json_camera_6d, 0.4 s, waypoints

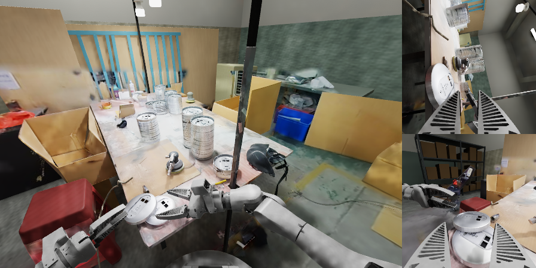R -143 274 641, -94 17 31, 19 -48 85, 103. L -290 287 596, 57 -41 71, 14 -80 -58, 39. Base. Camera 640, -1 -87 -50
{"right": {"position": [-0.143, 0.274, 0.641], "rotation": [-0.298, -0.857, -0.420, 0.192, -0.485, 0.853], "gripper": 0.103}, "left": {"position": [-0.290, 0.287, 0.596], "rotation": [-0.809, -0.428, 0.403, 0.136, -0.803, -0.580], "gripper": 0.039}, "base": [0.000, 0.000, 0.000]}

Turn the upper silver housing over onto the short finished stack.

{"right": {"position": [-0.143, 0.274, 0.641], "rotation": [-0.298, -0.857, -0.420, 0.192, -0.485, 0.853], "gripper": 0.102}, "left": {"position": [-0.309, 0.317, 0.571], "rotation": [-0.871, -0.116, 0.477, -0.126, -0.887, -0.445], "gripper": 0.040}, "base": [0.000, 0.000, 0.000]}
